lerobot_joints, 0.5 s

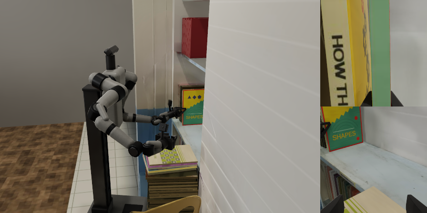R joints 20 85 6 -92 84 -30 -81, 416 -359 204, 41 91 0, 91 -41 -1, 50. L joints 33 -2 6 -112 -4 -29 3, 462 266 133, 91 27 32, 27 -96 6, 11. Camera 523 -1743 883, -12 93 -34, 99 12 0
{"right_j1.pos": 20.0, "right_j2.pos": 84.8, "right_j3.pos": 5.6, "right_j4.pos": -91.9, "right_j5.pos": 83.6, "right_j6.pos": -30.4, "right_j7.pos": -81.2, "right_grip.pos": 55, "left_j1.pos": 32.6, "left_j2.pos": -1.8, "left_j3.pos": 6.0, "left_j4.pos": -112.0, "left_j5.pos": -3.6, "left_j6.pos": -28.8, "left_j7.pos": 2.6, "left_grip.pos": 12}

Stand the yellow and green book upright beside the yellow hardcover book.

{"right_j1.pos": 19.8, "right_j2.pos": 84.8, "right_j3.pos": 5.6, "right_j4.pos": -91.7, "right_j5.pos": 83.6, "right_j6.pos": -30.2, "right_j7.pos": -80.8, "right_grip.pos": 57, "left_j1.pos": 32.7, "left_j2.pos": -2.0, "left_j3.pos": 5.8, "left_j4.pos": -112.2, "left_j5.pos": -4.0, "left_j6.pos": -28.7, "left_j7.pos": 2.7, "left_grip.pos": 29}
